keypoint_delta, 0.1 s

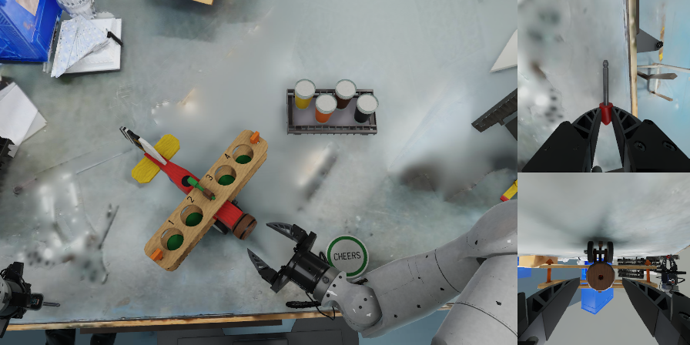R 9 924 180, -77 26 58, -60 0 -80, 69. L -525 997 54, -10 99 0, -9 -1 -100, 20. Camera 1026, 0 94 34, 100 0 0

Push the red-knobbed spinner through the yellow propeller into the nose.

R500500500503500503497500496 L499489500502499519499499480
